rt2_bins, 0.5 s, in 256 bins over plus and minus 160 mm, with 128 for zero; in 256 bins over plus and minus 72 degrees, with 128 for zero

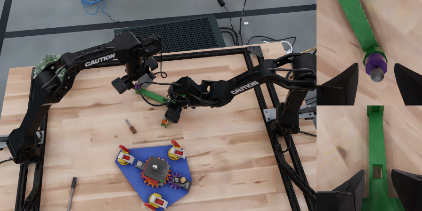R 158 -59 29, 37 60 -71, 85 -52 1, 31. L 228 56 60, 1 0 -100, -57 82 0, 38. Camera -247 8 884, 41 -3 -91, -10 -99 -2

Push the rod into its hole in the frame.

0 103 93 173 120 126 136 134 87 167 162 128 140 114 155
